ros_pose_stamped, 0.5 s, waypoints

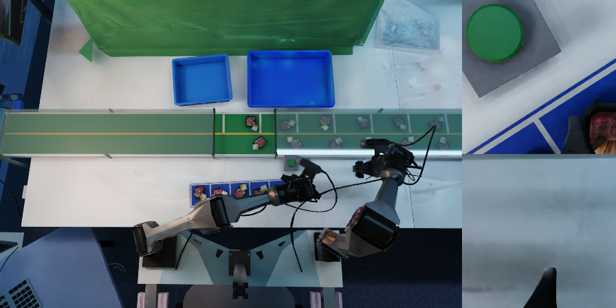R 236 -435 95, -2 0 -100, 2 -100 0, 67. L 197 -218 29, 19 -16 -97, -49 -87 5, 36. Camera 13 2 1231, 24 3 -97, 2 -100 -2
right_pose: {position: {x: 0.2363, y: -0.4350, z: 0.0946}, orientation: {x: -1.000, y: -0.008, z: 0.008, w: 0.002}}
right_gripper: {position: 0.0675}
left_pose: {position: {x: 0.1966, y: -0.2178, z: 0.0294}, orientation: {x: 0.961, y: -0.248, z: 0.113, w: 0.053}}
left_gripper: {position: 0.0362}

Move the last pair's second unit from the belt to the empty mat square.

right_pose: {position: {x: 0.2364, y: -0.4350, z: 0.0949}, orientation: {x: -1.000, y: -0.009, z: 0.008, w: 0.002}}
right_gripper: {position: 0.0683}
left_pose: {position: {x: 0.1973, y: -0.2205, z: 0.0217}, orientation: {x: 0.961, y: -0.247, z: 0.116, w: 0.051}}
left_gripper: {position: 0.0519}
